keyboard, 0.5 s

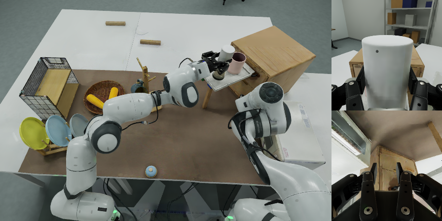R 402 795 555, 22 86 46, -87 -5 49, 38. L 286 677 757, 84 4 54, 54 0 -84, 61. Camera 1126, -1 83 55, 100 1 0

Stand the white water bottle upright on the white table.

L> f5 l1 x40
